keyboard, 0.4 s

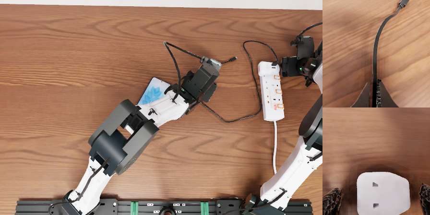R 499 876 478, 4 83 56, 99 -10 8, 72. L 167 857 400, 38 69 61, 85 1 -53, 3. Camera 898, 2 94 33, 100 -2 0

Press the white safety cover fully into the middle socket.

R> x1 L> x3
